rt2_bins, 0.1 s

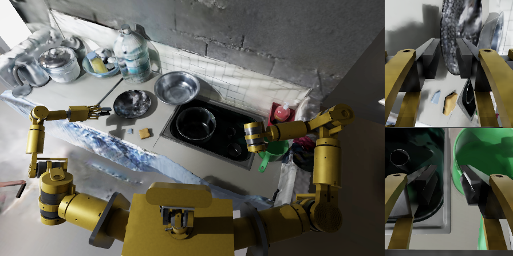R 429 -358 306, 52 -28 -81, -35 -93 10, 31. L 634 524 228, 54 -64 -55, 35 -42 84, 21. Camera -154 -31 1330, 54 2 -84, 6 -100 1

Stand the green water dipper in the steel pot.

0 128 125 129 127 124 127 165 128 128 128 128 128 128 193
